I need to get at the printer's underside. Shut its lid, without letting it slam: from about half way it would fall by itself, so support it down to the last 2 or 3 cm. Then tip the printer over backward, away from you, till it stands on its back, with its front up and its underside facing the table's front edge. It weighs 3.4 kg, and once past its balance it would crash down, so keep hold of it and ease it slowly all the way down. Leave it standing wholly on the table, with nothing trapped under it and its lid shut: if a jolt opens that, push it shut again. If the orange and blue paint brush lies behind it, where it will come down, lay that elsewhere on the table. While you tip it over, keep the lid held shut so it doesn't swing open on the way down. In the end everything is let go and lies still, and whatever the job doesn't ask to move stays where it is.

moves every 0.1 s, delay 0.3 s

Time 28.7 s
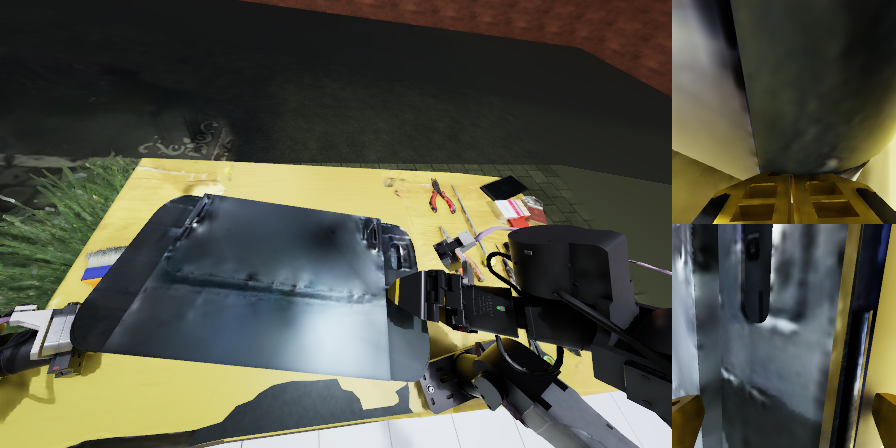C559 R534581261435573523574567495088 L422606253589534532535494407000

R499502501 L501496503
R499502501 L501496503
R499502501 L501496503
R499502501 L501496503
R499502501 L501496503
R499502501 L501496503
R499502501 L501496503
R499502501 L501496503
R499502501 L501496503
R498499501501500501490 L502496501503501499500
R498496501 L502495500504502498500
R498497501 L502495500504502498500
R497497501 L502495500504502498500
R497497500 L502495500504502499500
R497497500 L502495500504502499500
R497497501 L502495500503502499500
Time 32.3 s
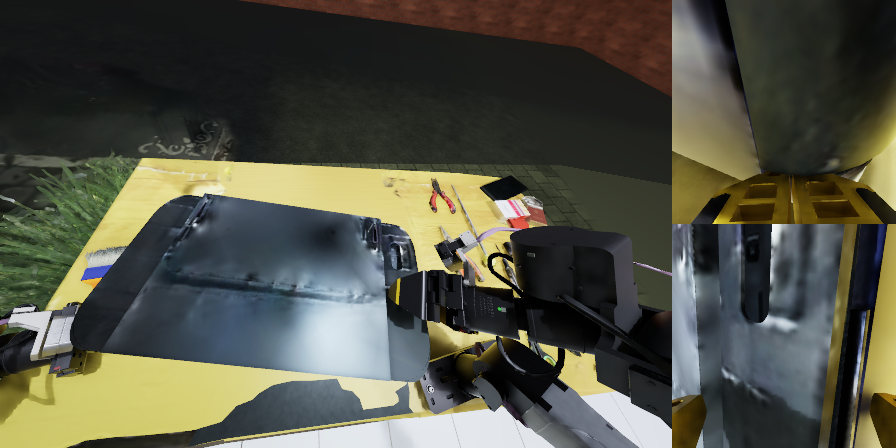C559 R534580261436573524574567494086 L422606253589533532535496406000

R498497501 L502495500
R497497501 L502495500
R497497501 L502495500
R498497500 L502495500
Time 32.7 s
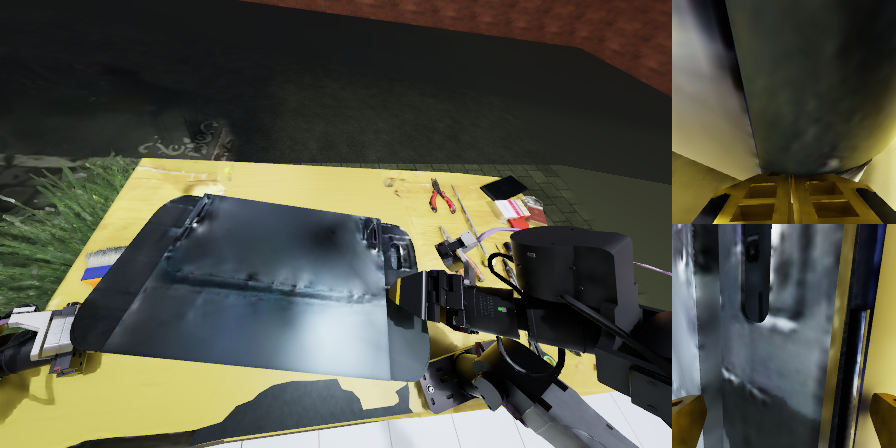C559 R534580261436573524574567494085 L422606253589533532535496406000

R498497501 L502495500
R497497500 L502495500
R497497500 L502495500
R497497501 L502495500
R498497501 L502495500
R498497501 L502495500
R497497501 L502495500
R497497500 L502495500
R497497501 L502495500
R498497501 L502495500
R498497501 L502495500
R498496501 L502495500
R498496501 L502495500
R498496501 L502495500
R498496501 L502495500
R498496501 L502495500
R498496501 L502495500
R498496501 L502495500
R498496501 L502495500
R498496501 L502495500
R498496501 L502495500
R498496501 L502495500
R498496501 L502495500
R498496501 L502495500
R498496501 L502495500
R498496501 L502495500
R498496501 L502495500
R498496501 L502495500
R497496501 L502495500
R498496501 L502495500
R498496501 L502495500
R498496501 L502495500
R498496501 L502495500
R498496500 L502495500
R498496500 L502495500
R498496501 L502495500
R498496501 L502495500
R498496500 L502495500
R498496500 L502495500
R498496501 L502495500
R498496500 L502495500
R498496501 L502495500
R498496501 L502495500
R498496500 L502495500
R498496500 L502495500
R498496501 L502495500
R498496500 L502495500
R498496500 L502495500
R498496500 L502495500
R498496501 L502495500
R498496501 L502495500
R498496500 L502495500
R498496500 L502495500
R498496500 L502495500
R497496500 L502495500
R498496500 L502495500
R498496501 L502495500
R498496500 L502495500
R498496500 L502495500
R498496500 L502495500
R498497500 L502495500
R498497500 L502495500
R498496500 L502495500
R498497500 L502495500
R497496500 L502495500
R498496500 L502495500
R498496500 L502495500
R498496500 L502495500
R498496500 L502495500
R498497500 L502495500
R498496500 L502495500
R498497500 L502495500
R497496500 L502495500
R497496500 L502495500
R497496501502498502490 L502494500502502498500
R496495502502498502490 L503493500503503498500
R494492502503497504490 L505489500504504497500
R492489503504496505490 L506486500506505496500
R490486504505496506490 L508482499507507495500
R488484504506495507490 L509479499509508494500
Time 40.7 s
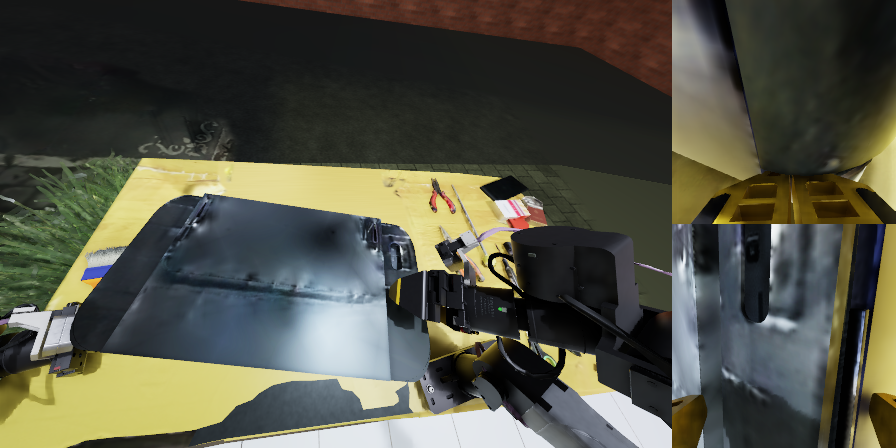C559 R534580261436573524574567494085 L422606253589533532535496406000

R486481505506494509490 L510476498511509494500
R484478506507494510490 L512472498512511493500
R482475506508493511490 L513469497514512492500
R480473507509492513490 L514466496516513491500
R479470507510492514490 L515463496517515490500
R477467508511491515490 L517460495519516490500
R476465508512490516490 L517458494520517489500
R475463508512490517490 L518456494521518489500
R474462509512490517490 L519454494522519488500
R474460509512489518490 L519452494523519488500
R474459510512489518490 L519450494523519488500
R474458511511489518490 L519448495524519488500
R474457512510489517504 L518446496524518488500
R474456514509489517500 L518443497525518488500
R475455516509490518500 L518440499525518488500
R475455517508491518500 L517437500526517488500
R476454518508491518500 L517436501525516488500
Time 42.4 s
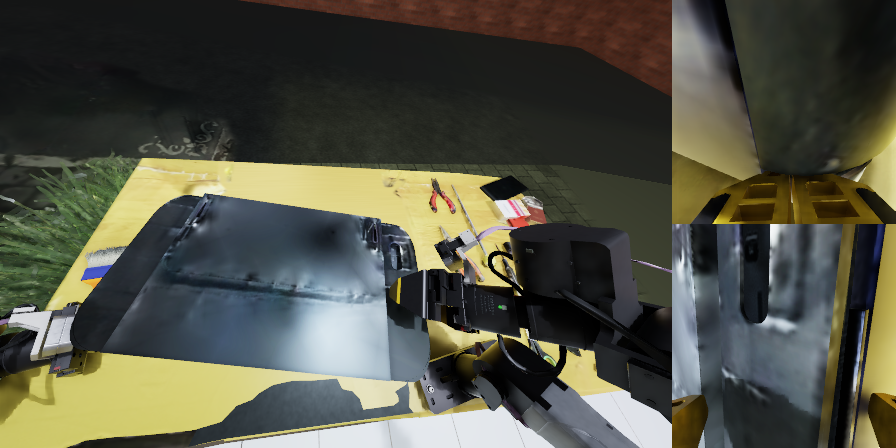C559 R534580261436574522574567493084 L422606253589533532535496406000

R476455519508491518500 L516435502525516488500
R477456519507491518500 L516436503524515489500
R478457519506492517500 L515436504524515490500
R478458520505492517500 L515436505524514490500
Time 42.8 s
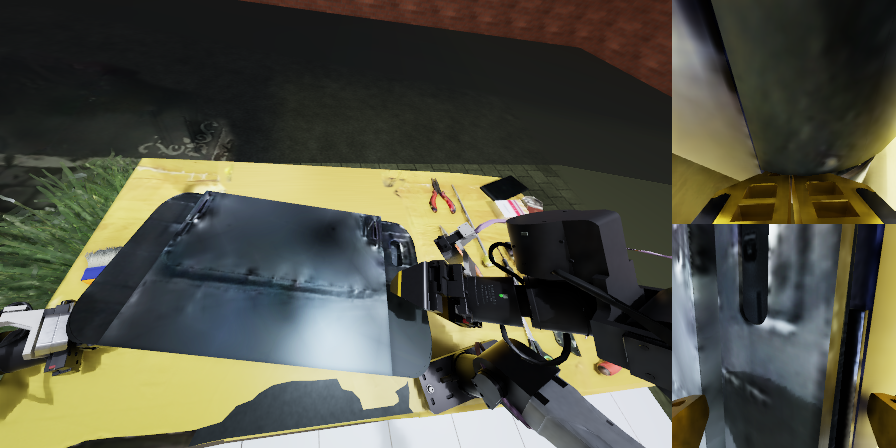C559 R534579262436575518574566489083 L421603254589531533536498407000

R479459521505492517500 L514436507525513490500
R480460521504493516500 L513437508524512491500
R480461522503493516500 L512438509524511491500
R481462523503494516500 L511438511523510492500
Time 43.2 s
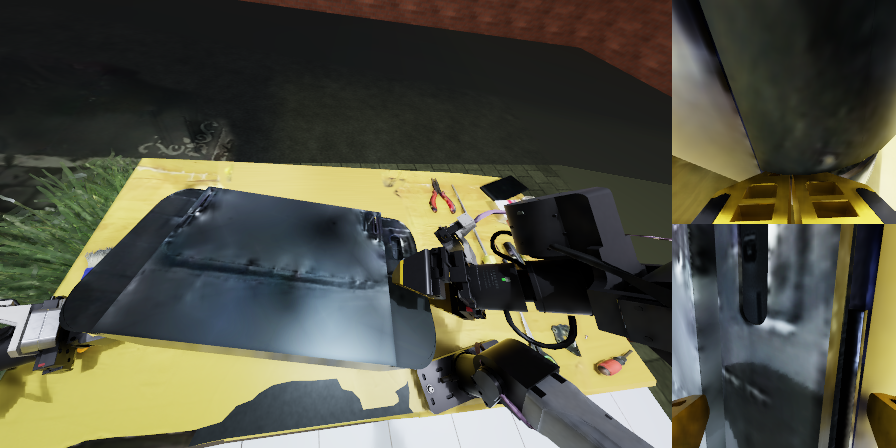C559 R535576265435575514574566485082 L421599255589530535537498407000

R482463523502495515500 L510440512522509492500
R483465523502495515500 L509441512520508493500
R484466524501496514500 L508443513520507493500
R485468524500497514500 L508445514519507494500
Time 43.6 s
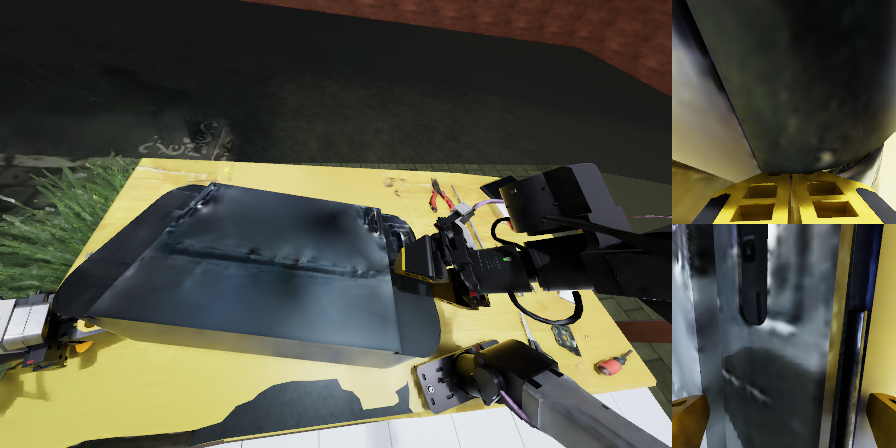C559 R535574268435576507573565479082 L422595257589528536538498407000

R486469524500497513500 L507447514519506494500
R487471525500498513500 L506448514517505494500
R488472525500498512500 L506450514516505494500
R489474525500499511500 L505451514515505494500
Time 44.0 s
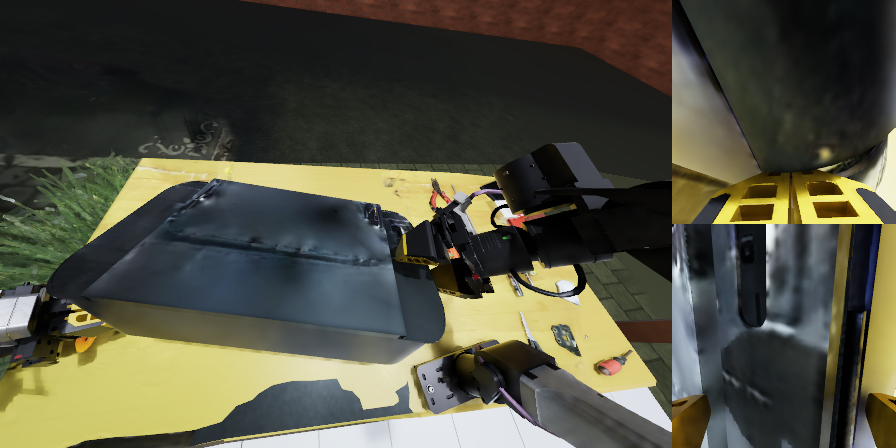C559 R535571271435576501573563473081 L422591258590526536538496408000

R489475526501500510500 L505452514515504495500
R490476526502501509500 L505454513514504495500
R491478526503502508500 L504456513514504495500
R492479525504502508500 L504458512513504495500
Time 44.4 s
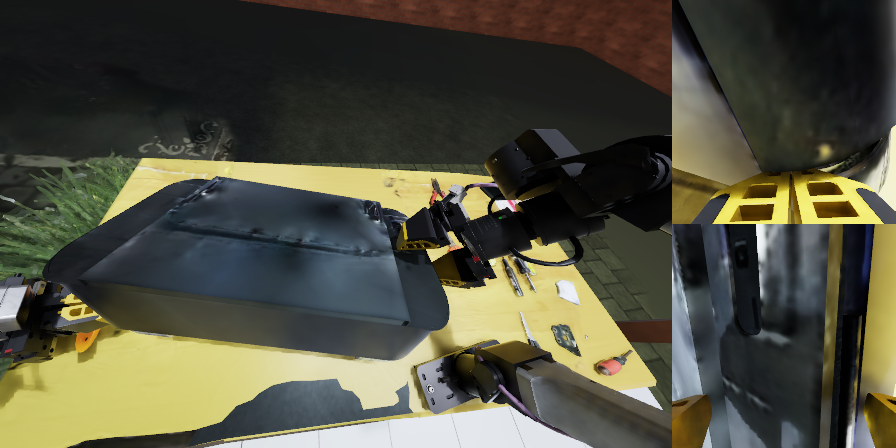C559 R536570274435576493573559466080 L422588260590524536539494408000

R493481525504503507500 L504460511512504496500
R494482524504503506500 L504462511511503496500
R495482523504503505500 L504463510511503496500
R495483521504502505500 L503466510510503496500
